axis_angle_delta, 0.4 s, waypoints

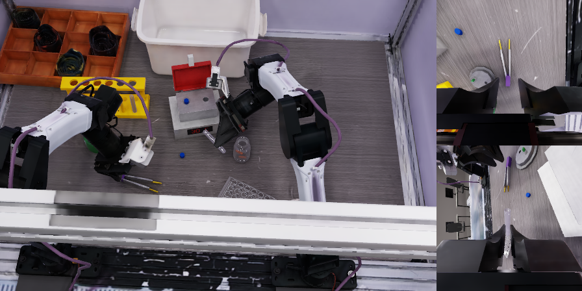R 308 -61 99, -39 80 -45, 68 -7 -73, 10. L 230 174 66, -17 -46 -87, -95 30 3, 46. Camera -391 -88 1284, 50 2 -87, 5 -100 0

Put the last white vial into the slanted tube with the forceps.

right rotation: 0.82 0.50 -0.27 0.1; gripper: 0.0
left position: -0.1 -0.9 -2.5; rotation: -0.05 -0.15 0.99 3.2; gripper: 4.8
